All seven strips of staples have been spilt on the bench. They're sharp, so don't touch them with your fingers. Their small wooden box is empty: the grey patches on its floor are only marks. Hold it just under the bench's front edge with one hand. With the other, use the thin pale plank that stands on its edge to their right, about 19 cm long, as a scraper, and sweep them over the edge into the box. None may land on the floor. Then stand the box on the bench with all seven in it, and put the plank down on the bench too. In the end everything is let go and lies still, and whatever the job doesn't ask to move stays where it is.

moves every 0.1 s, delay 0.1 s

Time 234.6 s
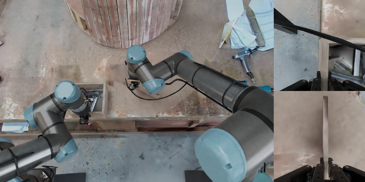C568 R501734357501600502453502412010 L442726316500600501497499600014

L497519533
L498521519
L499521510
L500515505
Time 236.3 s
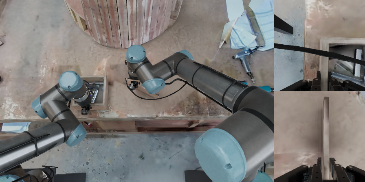C568 R500734357501600502453502412027 L441733326500600501497499600021

R500480499 L501478500
R501463498 L500461500
R501449497 L499448499
R510439490500500500520 L491438492501500500522
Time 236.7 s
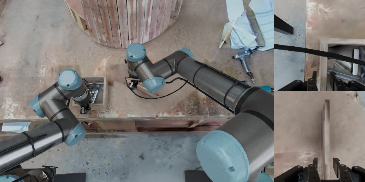C568 R500730357501600502453502412036 L441728326500600501497499600030

R518433484500500500520 L483432485501500500522
R528427476500500500540 L473426476501500500540
R535423471500500500540 L466422470500500500540
R534431471500500500538 L467430471500500500540
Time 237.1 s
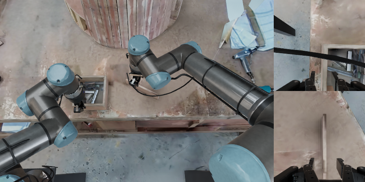C568 R504714354501600502453502412052 L438713323499600501497499600043

R531441473500500500532 L470439473500500500537
R522459481500500500519 L479457481500500499529
R515475487500500500512 L487473488500500499518
R509487493 L493485494500500499515
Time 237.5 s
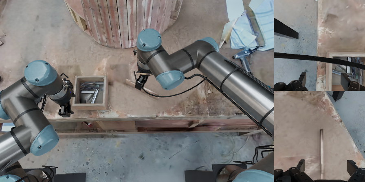C568 R511699348501600502453503412086 L431698317499600501497499600077

R505494496 L497492497500500499506
R502498498 L499496499
L500498500
hold
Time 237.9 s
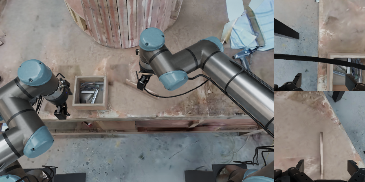C568 R513697346501600502453503412087 L429695315500600501497499600087

hold
hold
hold
hold
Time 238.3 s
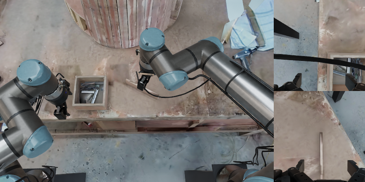C568 R513697346501600502453503412087 L429695315500600501497499600087

hold
hold
hold
hold
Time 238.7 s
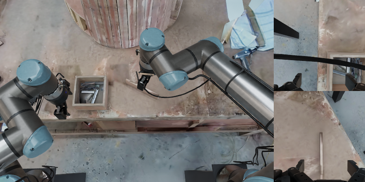C568 R513697346501600502453503412087 L429695316500600501497499600087

hold
hold
hold
hold
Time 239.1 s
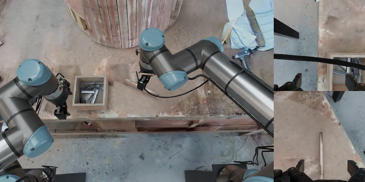C568 R513697346501600502453503412087 L429695316500600501497499600087

done
